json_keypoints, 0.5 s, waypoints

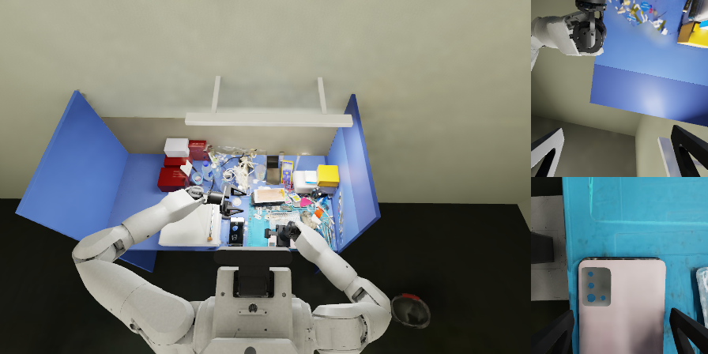R 393 -91 19, -1 34 -94, 100 -3 -2, 80. L 491 80 291, -10 -99 -11, 98 -8 -17, 89. Camera 18 -21 1404, 48 0 -88, 2 -100 1
{"right": {"points": [393.9, -132.2, 132.0, 342.8, -89.6, 20.4, 442.6, -92.2, 18.3]}, "left": {"points": [502.3, 198.6, 304.0, 544.3, 75.7, 281.2, 436.9, 84.1, 300.3]}}

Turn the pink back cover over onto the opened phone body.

{"right": {"points": [394.0, -143.1, 164.2, 338.2, -100.0, 52.6, 448.1, -103.2, 50.6]}, "left": {"points": [502.3, 198.6, 304.1, 544.5, 75.7, 281.3, 436.8, 84.1, 300.4]}}
